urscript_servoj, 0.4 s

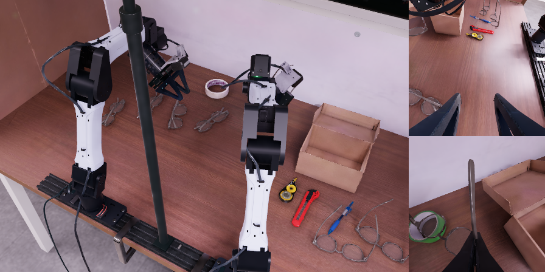R joints 24 120 99 -26 35 36, 538 -111 185, 74 -29 -60, -41 -91 -7, 3. L joints 5 109 101 -90 53 89, 342 148 245, -2 -80 -60, -98 -10 16, 39. Camera -430 -374 1021, 60 35 -72, 50 -87 0
servoj([0.4128, 2.0935, 1.7207, -0.4459, 0.6137, 0.6355]) # right
rq_move(248) # right
servoj([0.0829, 1.9074, 1.7593, -1.5733, 0.9181, 1.5559]) # left
rq_move(148) # left

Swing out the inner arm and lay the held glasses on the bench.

servoj([0.4765, 2.3426, 1.9620, -0.7168, 0.9367, 1.0805]) # right
rq_move(255) # right
servoj([0.1292, 1.9388, 1.8084, -1.6143, 0.9564, 1.5113]) # left
rq_move(147) # left
